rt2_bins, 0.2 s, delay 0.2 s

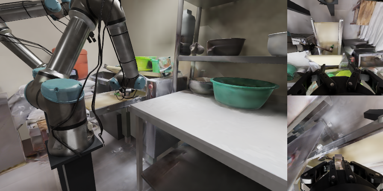R 513 95 74, 33 54 -78, -86 52 0, 25. L 375 362 487, 50 0 -87, -1 100 -1, 88. Camera -78 -794 378, 63 72 -29, 75 -66 0

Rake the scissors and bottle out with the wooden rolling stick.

0 119 131 127 128 127 147 255 128 128 128 128 128 128 0
